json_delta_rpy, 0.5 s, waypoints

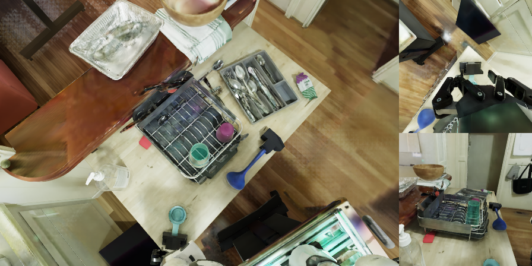R 299 407 101, 9 13 -99, 58 80 16, 70. Camera 442 217 915, 23 -13 -97, -49 -87 0

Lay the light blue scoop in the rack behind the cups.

{"arm": {"position": {"x": 4.6, "y": 3.6, "z": -67.0}, "rotation": {"roll": -0.3, "pitch": 0.0, "yaw": -1.8}}}
